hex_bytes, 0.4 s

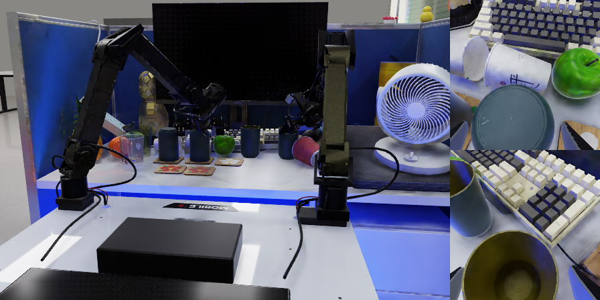R 226 264 1387, -56 56 61, 74 -1 68, 87. L -83 267 1338, -8 57 82, 100 0 10, 80. Camera 362, 0 23 97, 100 0 0

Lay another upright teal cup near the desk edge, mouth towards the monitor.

7E57F286885D8037BD61A8937FA65A7E180692712F
